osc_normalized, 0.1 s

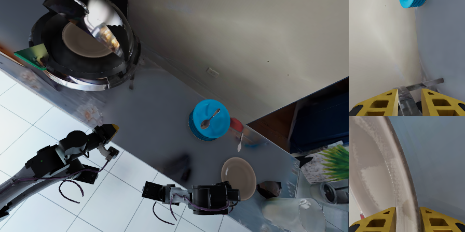R 129 -590 17, 40 -59 -70, -39 59 -71, 18. L 186 90 279, 75 -57 -32, -26 19 -95, 18. Camera -4 0 988, 42 -17 -89, 23 -93 28

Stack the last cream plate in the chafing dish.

[-0.002, -0.005, 0.003, -0.005, 0.002, -0.002, 1.00, 0.000, 0.000, 0.000, 0.000, 0.000, 0.000, 0.62]
